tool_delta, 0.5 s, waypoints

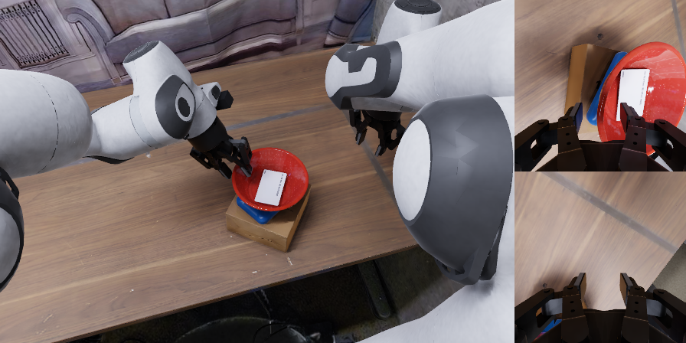R 247 685 566, 1 100 -1, 73 -1 -69, 40. L -46 724 522, 45 89 -10, 86 -46 -21, 44. Camera 889, 0 81 58, 100 0 0

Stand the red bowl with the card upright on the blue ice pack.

R500500500500500500501 L499513439500500500501
